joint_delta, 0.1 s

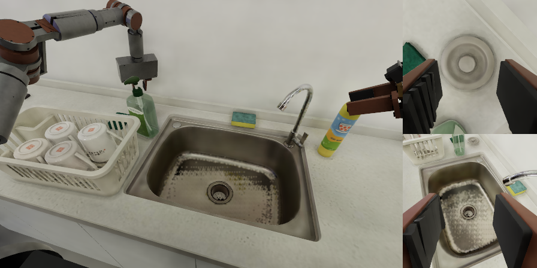R joints -25 56 88 -117 91 108 7, 524 -189 334, 28 77 -57, 94 -34 0, 37. L joints -23 60 42 -40 70 -82 121, 805 469 124, 17 26 -95, 70 -71 -7, 38. Torso joints 436. Base. Head 15 42. Camera 148 22 536, 71 19 -67, 25 -97 0

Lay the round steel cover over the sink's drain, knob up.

R500500500500500500500499 L567464428520496517593499 B500500500 E500499
